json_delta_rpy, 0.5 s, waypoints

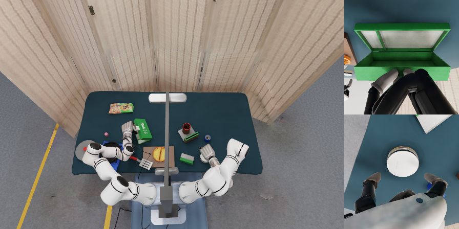R 264 -285 62, 14 -26 -96, 86 50 -1, 86, tips 13 77 140, 6 153 151, -8 78 94, -25 81 77, -43 76 77. L 474 215 87, 25 -70 -67, 94 34 0, 10, tips 16 97 112, 43 108 138, 34 76 79, 51 74 70, 61 80 51. Camera -149 -3 1396, 49 -3 -87, -5 -100 1

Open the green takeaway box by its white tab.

{"right": {"position": {"x": -0.1, "y": 0.1, "z": -0.1}, "grip": 0.89, "thumb": {"thumb_x": 0.0, "thumb_y": 0.8, "thumb_z": -0.6}}, "left": {"position": {"x": 26.5, "y": -63.6, "z": 28.7}, "rotation": {"roll": 5.8, "pitch": 1.7, "yaw": 0.4}, "grip": 0.08, "thumb": {"thumb_x": 0.0, "thumb_y": 0.0, "thumb_z": 0.1}, "index": {"index_x": 0.0, "index_y": 0.1, "index_z": 0.0}}}
